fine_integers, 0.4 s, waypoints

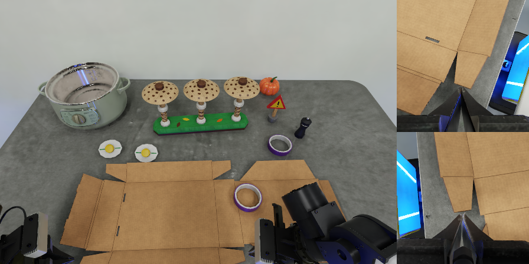R 185 -152 77, 7 49 -87, 99 -15 0, 0. L 174 238 78, 19 -46 -87, -93 -38 0, 0. Camera 73 -34 605, 65 0 -76, 0 -100 0
18527,-15153,7675,-20910,-17915,-5475,0,17368,23755,7764,23104,-15567,6226,0

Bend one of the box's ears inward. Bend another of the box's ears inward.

18511,-15068,6516,-20848,-17884,-5493,0,17408,23787,6597,23067,-15538,6301,0
